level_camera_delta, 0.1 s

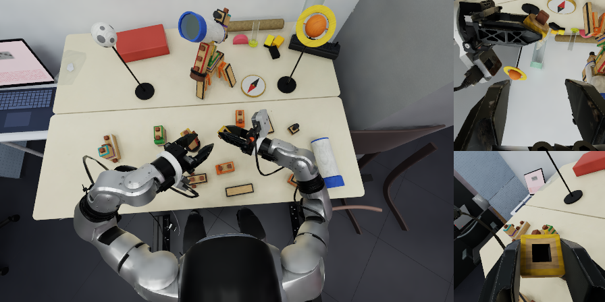R -6 505 195, -91 8 41, 38 58 72, 31. L -59 439 144, 60 45 66, -80 25 55, 47. Camera 703, 0 96 27, 100 0 0

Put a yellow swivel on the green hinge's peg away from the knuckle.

R499468491502490513489 L507497494526502523501
